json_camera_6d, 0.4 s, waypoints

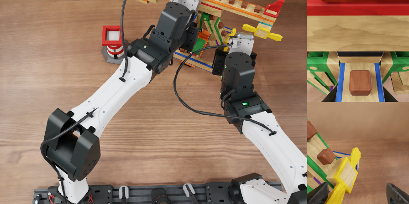R 233 -156 751, 21 -75 63, 98 15 -14, 60. L 101 -224 736, 45 -54 71, 88 41 -25, 31. Camera 885, 1 -31 -95
{"right": {"position": [0.233, -0.156, 0.751], "rotation": [-0.008, -0.642, -0.767, 0.978, 0.153, -0.139], "gripper": 0.060}, "left": {"position": [0.101, -0.224, 0.736], "rotation": [0.160, -0.738, -0.656, 0.878, 0.411, -0.248], "gripper": 0.031}}

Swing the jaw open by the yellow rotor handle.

{"right": {"position": [0.237, -0.153, 0.736], "rotation": [-0.015, -0.641, -0.767, 0.978, 0.151, -0.146], "gripper": 0.061}, "left": {"position": [0.099, -0.224, 0.738], "rotation": [0.157, -0.742, -0.652, 0.886, 0.397, -0.239], "gripper": 0.000}}
